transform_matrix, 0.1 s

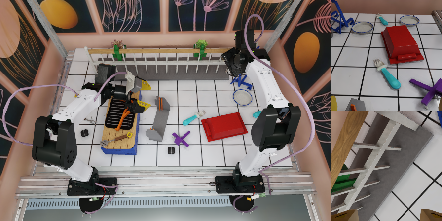R 465 -283 221, 61 0 -80, -68 -51 -52, 47. L 307 68 210, 0 -96 -29, -100 0 1, 74. Camera -164 1 945, 48 0 -88, -1 -100 0
right matrix: 0.409 -0.682 0.606 0.465 -0.858 -0.514 0.000 -0.283 0.311 -0.520 -0.795 0.221; gripper: 0.047
left matrix: 0.008 -1.000 0.000 0.307 -0.289 -0.003 -0.957 0.068 0.957 0.007 -0.289 0.210; gripper: 0.074

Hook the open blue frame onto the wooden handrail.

right matrix: 0.313 -0.788 0.530 0.453 -0.944 -0.317 0.086 -0.301 0.101 -0.527 -0.844 0.216
left matrix: 0.007 -1.000 -0.001 0.307 -0.288 -0.001 -0.958 0.068 0.958 0.007 -0.288 0.210
